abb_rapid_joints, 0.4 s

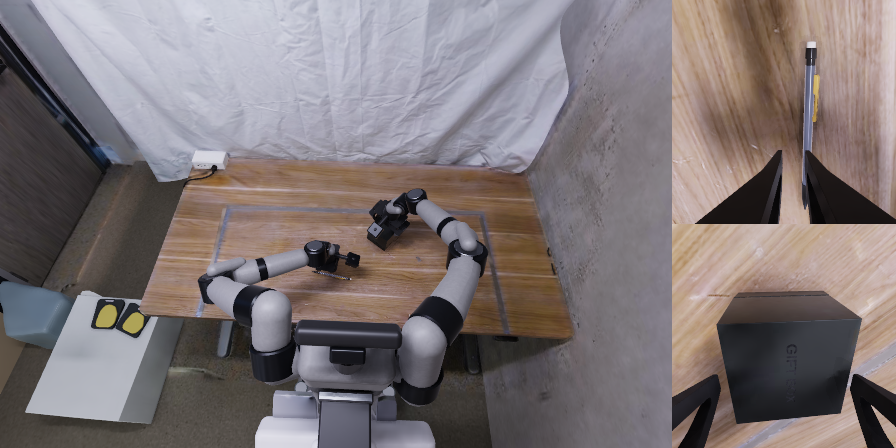R joints -70 28 -77 -61 -18 -24 -58, 527 -137 96, 7 8 -99, 63 77 11, 89. L joints -42 43 -68 -118 -21 52 -65, 378 59 39, -2 -11 -99, -98 18 -1, 16. Camera -160 8 1196, 53 3 -85, 4 -100 -1
T_ROB_R: MoveAbsJ [-69.5,27.9,-76.6,-61.2,-17.6,-23.8,-57.7], vmax, fine, tool0;
T_ROB_R: g_MoveTo 89.2;
T_ROB_L: MoveAbsJ [-41.8,42.6,-67.6,-117.9,-21.0,51.6,-65.3], vmax, fine, tool0;
T_ROB_L: g_MoveTo 15.5;

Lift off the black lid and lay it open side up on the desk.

T_ROB_R: MoveAbsJ [-68.4,26.9,-76.1,-59.6,-18.7,-24.4,-57.1], vmax, fine, tool0;
T_ROB_L: MoveAbsJ [-32.3,44.2,-51.2,-113.8,-10.4,36.8,-60.7], vmax, fine, tool0;
T_ROB_L: g_MoveTo 0.0;
